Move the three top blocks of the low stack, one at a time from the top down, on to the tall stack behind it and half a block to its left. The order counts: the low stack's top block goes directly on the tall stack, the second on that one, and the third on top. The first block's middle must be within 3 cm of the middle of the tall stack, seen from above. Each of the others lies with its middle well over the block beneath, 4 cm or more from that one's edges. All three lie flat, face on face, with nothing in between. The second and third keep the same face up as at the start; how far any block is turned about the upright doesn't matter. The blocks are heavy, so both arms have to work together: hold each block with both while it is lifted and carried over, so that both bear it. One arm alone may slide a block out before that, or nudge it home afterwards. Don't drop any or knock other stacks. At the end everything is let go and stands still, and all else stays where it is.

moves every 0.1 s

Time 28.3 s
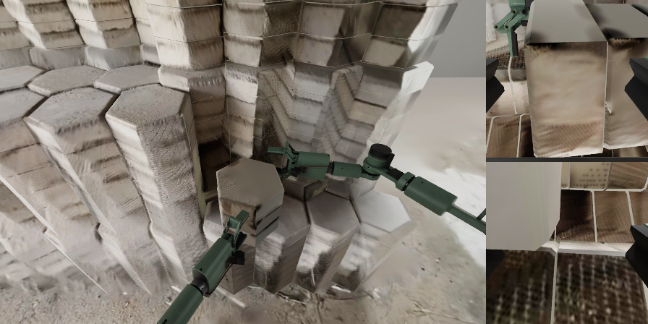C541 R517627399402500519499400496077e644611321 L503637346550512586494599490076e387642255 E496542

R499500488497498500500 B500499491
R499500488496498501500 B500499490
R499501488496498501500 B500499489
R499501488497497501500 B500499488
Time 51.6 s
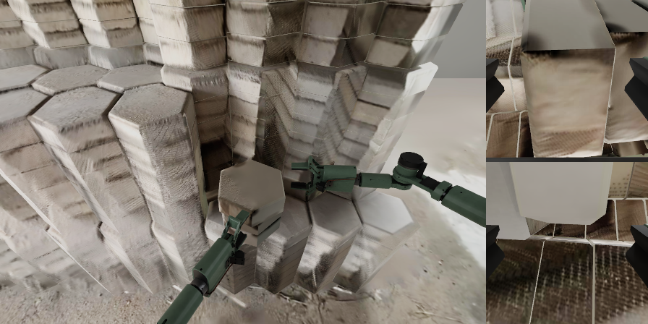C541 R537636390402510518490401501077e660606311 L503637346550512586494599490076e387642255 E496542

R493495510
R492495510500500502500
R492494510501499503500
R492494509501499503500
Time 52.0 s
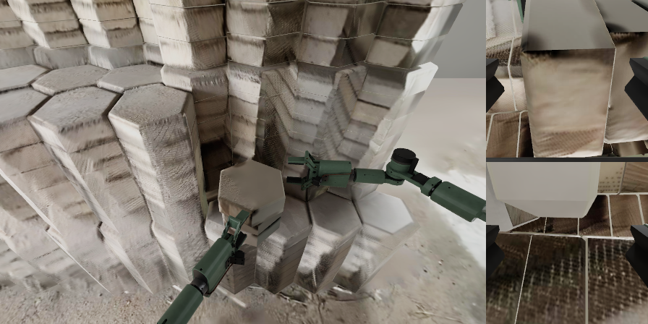C541 R534633394402506518494400500077e655608315 L503637346550512586494599490076e387642255 E496542

R492494510
R493495509500500502500
R492495509500499503500
R490496509
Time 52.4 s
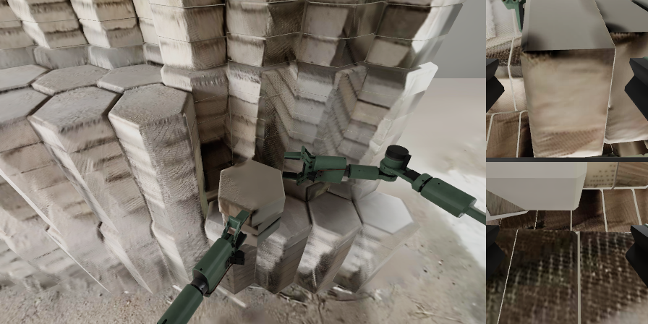C541 R531631399401503517497400500077e650608318 L503637346550512586494599490076e387642255 E496542

R489495509500500502500
R490495508
R488498505
R486499503
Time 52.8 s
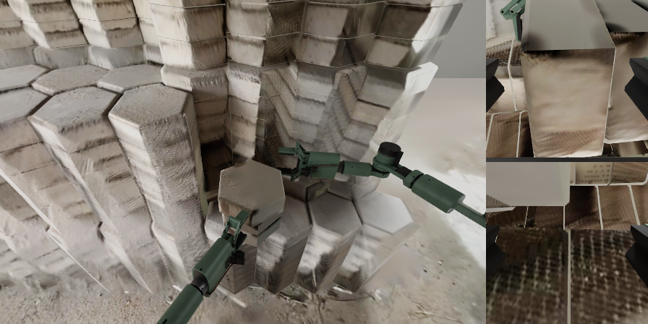C541 R526629401401501517499400500077e645609321 L503637346550512586494599490076e387642255 E496542

R486499502500499501500
R492500502
R492499499
R489498496
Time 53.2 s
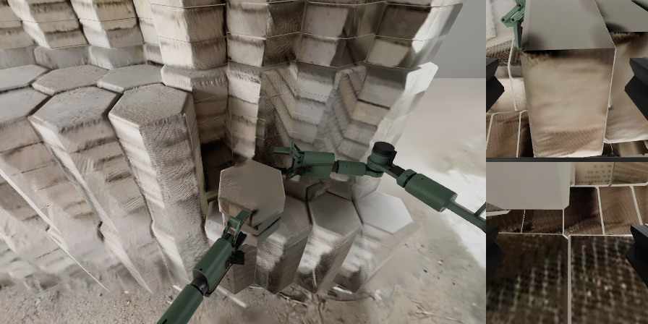C541 R522629402401501516499400500077e643610322 L503637346550512586494599490076e387642255 E496542

R491497494
R495496493
R497498493
R499500495
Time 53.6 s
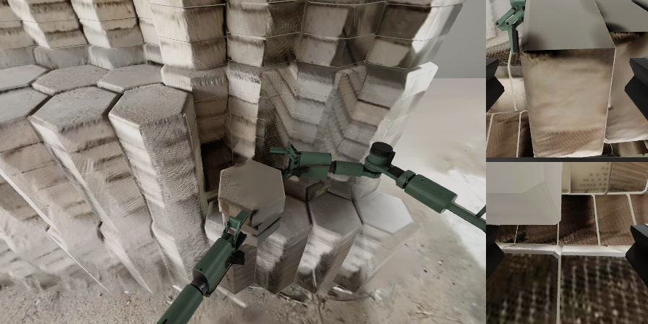C541 R519627399401500516500400500077e643610322 L503637346550512586494599490076e387642255 E496542

R500500496
R500500496
R500500496
R501500496
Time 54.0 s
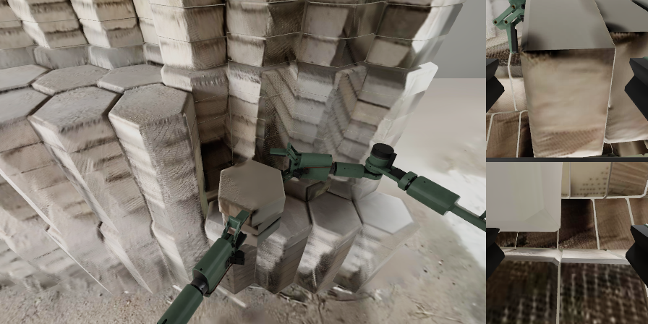C541 R519627397401500516500400500077e645610321 L503637346550512586494599490076e387642255 E496542

R501500497
R501501497
R501501496
R500500496
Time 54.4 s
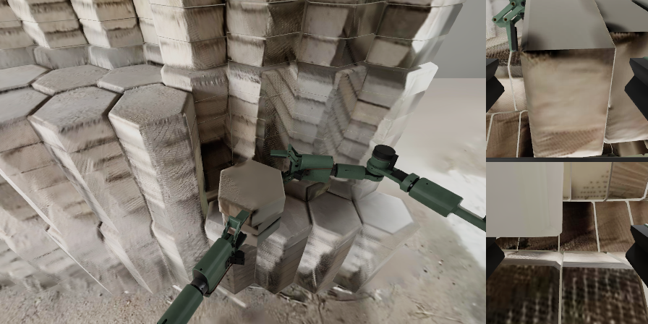C541 R519627395401501516499400500077e646610320 L503637346550512586494599490076e387642255 E496542

R500500496
R501500496
R501500496
R501501495
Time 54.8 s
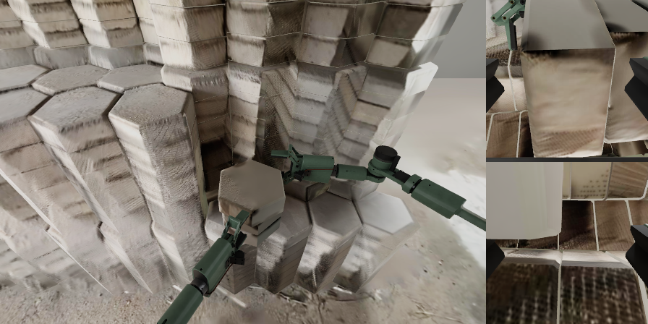C541 R520627395402501517499400499077e647610319 L503637346550512586494599490076e387642255 E496542

R500500495
R500500495
R500500495
R500500494
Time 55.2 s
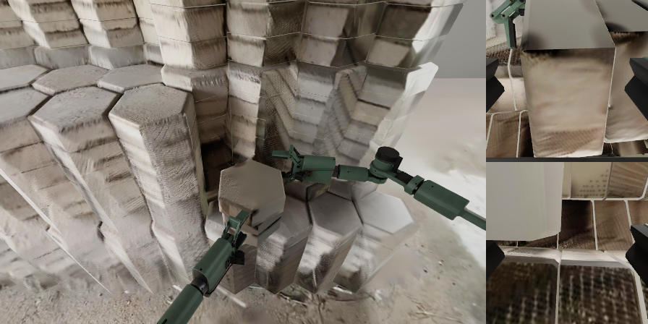C541 R520627395402501518499400498077e649610318 L503637346550512586494599490076e387642255 E496542

R500501494
R500500493
R500500492
R499500492
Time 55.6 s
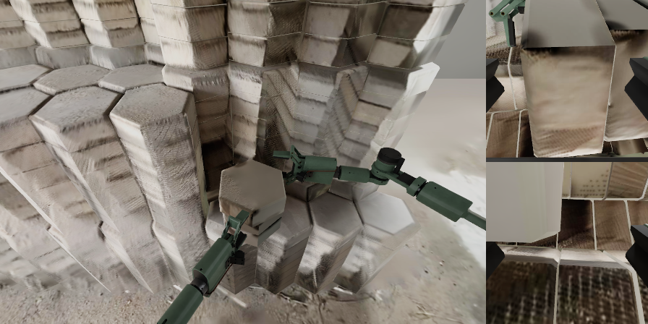C541 R521627394402501520498400497077e650610317 L503637346550512586494599490076e387642255 E496542

R499500492
R499501492
R500501498
R501502504
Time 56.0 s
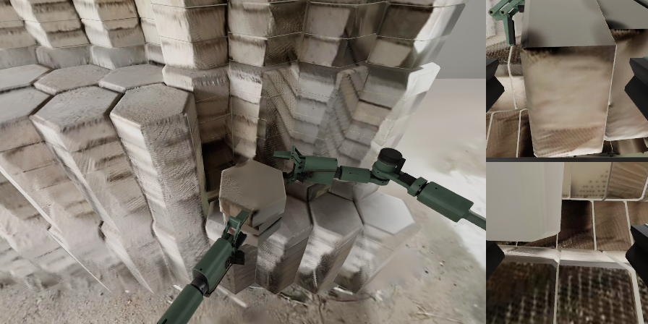C541 R521627394402501519499400498077e650610317 L503637346550512586494599490076e387642255 E496542

R501503507
R501503509
R501503511
R501502510
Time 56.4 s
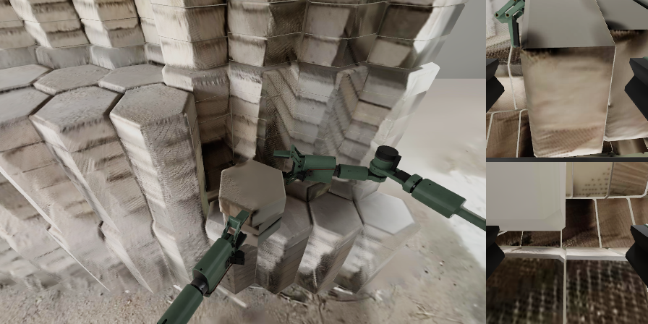C541 R522628396401501517499400500077e647610319 L503637346550512586494599490076e387642255 E496542

R506501507
R511501505
R510501504
R510502500500500499500
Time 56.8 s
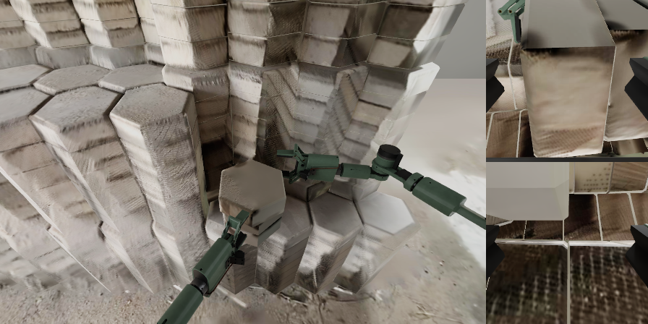C541 R525629398401501516499400500077e647609319 L503637346550512586494599490076e387642255 E496542

R511504496
R512504495500501498500
R511504495
R510505495500500498500
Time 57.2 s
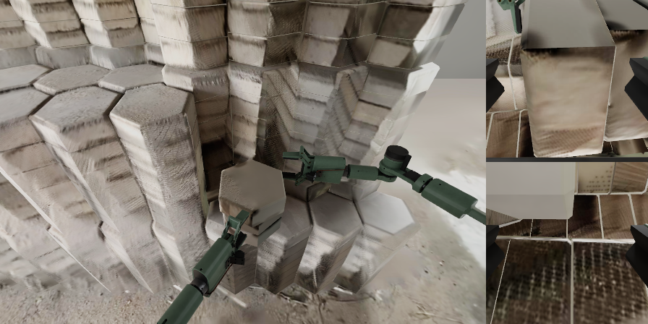C541 R530630396401503516497400500077e652608317 L503637346550512586494599490076e387642255 E496542

R508507493
R507506493500500498500
R507506493
R507505495500501498500
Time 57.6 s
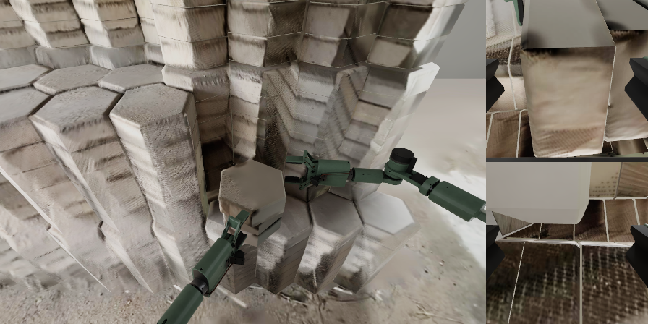C541 R533632393402506516494400501077e655608315 L503637346550512586494599490076e387642255 E496542

R506505495
R505503496500500498500
R504503497
R504503497
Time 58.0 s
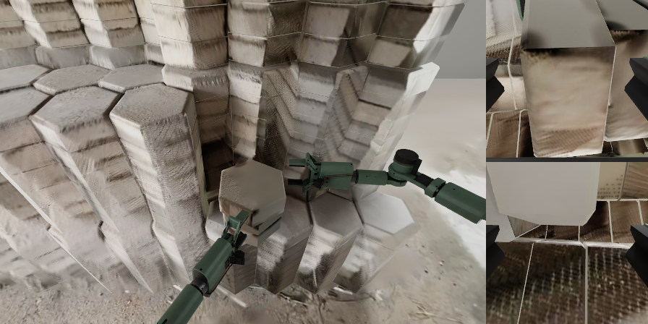C541 R535634391402508517492400501077e658607313 L503637346550512586494599490076e387642255 E496542

R504503496500500499500
R504503497
R503503498500500499500
R503503497
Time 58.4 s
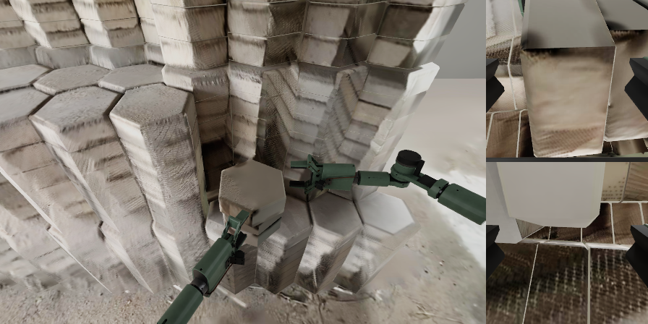C541 R536635389402509517491400501077e659606312 L503637346550512586494599490076e387642255 E496542

R503503497499500499500
R503503498
R503502498500501499500
R503502497
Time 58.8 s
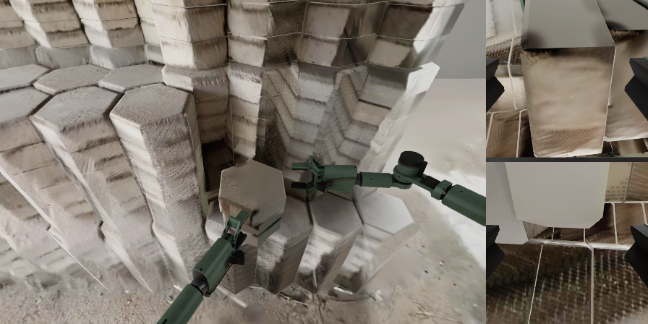C541 R537636388402511517489401502077e661605311 L503637346550512586494599490076e387642255 E496542

R503503497
R503503498500500499500
R503502498
R503502498
